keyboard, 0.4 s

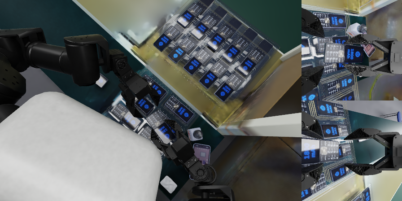R 34 721 26, -46 63 62, 80 0 59, 55. L -5 711 84, 40 75 -52, -78 -2 -63, 64. Camera 891, 0 99 17, 100 0 0

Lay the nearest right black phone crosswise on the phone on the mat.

R> x15 L> a3 r6 s9 i1 e1
